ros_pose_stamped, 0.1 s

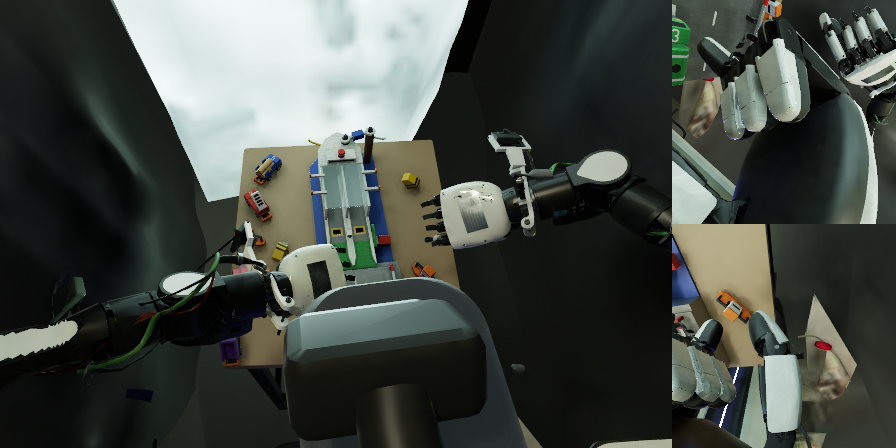R 367 -182 125, -25 0 -97, 5 -100 -1, 27, tips 43 99 66, 46 47 71, 22 75 5, 35 74 -9, 46 75 -28. L 269 72 112, -26 -10 -96, 30 -95 2, 41, tips 38 -106 73, 39 -41 76, 22 -73 14, 35 -74 -2, 50 -73 -16. Camera 22 43 765, 51 -3 -86, -4 -100 1
right_pose: {position: {x: 0.3667, y: -0.1825, z: 0.1252}, orientation: {x: -0.992, y: -0.024, z: 0.126, w: 0.001}}
right_gripper: {position: 0.0266}
right_thumb: {thumb_x: 0.0434, thumb_y: 0.0995, thumb_z: 0.0657}
right_index: {index_x: 0.0456, index_y: 0.0471, index_z: 0.0715}
right_middle: {middle_x: 0.0217, middle_y: 0.0745, middle_z: 0.0051}
right_ring: {ring_x: 0.0349, ring_y: 0.0744, ring_z: -0.0089}
right_little: {little_x: 0.0462, little_y: 0.0747, little_z: -0.0281}
left_pose: {position: {x: 0.2685, y: 0.0720, z: 0.1120}, orientation: {x: 0.978, y: 0.151, z: -0.137, w: 0.030}}
left_gripper: {position: 0.0405}
left_thumb: {thumb_x: 0.0383, thumb_y: -0.1064, thumb_z: 0.0735}
left_index: {index_x: 0.0392, index_y: -0.0407, index_z: 0.0756}
left_middle: {middle_x: 0.0219, middle_y: -0.0732, middle_z: 0.0137}
left_ring: {ring_x: 0.0355, ring_y: -0.0739, ring_z: -0.0019}
left_little: {little_x: 0.0505, little_y: -0.0732, little_z: -0.0160}

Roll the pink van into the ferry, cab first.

right_pose: {position: {x: 0.3667, y: -0.1825, z: 0.1251}, orientation: {x: -0.992, y: -0.024, z: 0.126, w: 0.001}}
right_gripper: {position: 0.0314}
right_thumb: {thumb_x: 0.0434, thumb_y: 0.0987, thumb_z: 0.0655}
right_index: {index_x: 0.0456, index_y: 0.0479, index_z: 0.0712}
left_pose: {position: {x: 0.2781, y: 0.0873, z: 0.1194}, orientation: {x: 0.961, y: 0.237, z: -0.141, w: 0.036}}
left_gripper: {position: 0.0468}
left_thumb: {thumb_x: 0.0383, thumb_y: -0.1061, thumb_z: 0.0734}
left_index: {index_x: 0.0392, index_y: -0.0409, index_z: 0.0756}
